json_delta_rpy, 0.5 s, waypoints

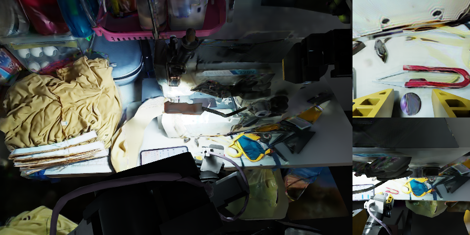R 277 -271 396, 48 0 -88, 1 -100 0, 94. L 245 -132 12, 79 -17 -59, -21 -98 1, 36. Camera 49 -2 649, 49 -5 -87, -6 -100 3

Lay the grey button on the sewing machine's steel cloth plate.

{"right": {"position": {"x": 0.0, "y": 0.0, "z": 0.1}}, "left": {"position": {"x": 0.2, "y": 1.9, "z": -0.2}, "rotation": {"roll": 0.3, "pitch": -0.4, "yaw": 0.4}, "grip": 0.35}}
